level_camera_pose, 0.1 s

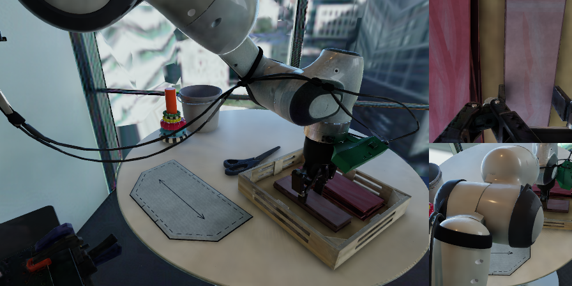R 237 431 521, 0 100 0, -84 0 -54, 55. Camera 463, 0 47 88, 100 1 0
R559608380500600500416500446055

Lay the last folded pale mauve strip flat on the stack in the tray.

R559608380500600500416500446038
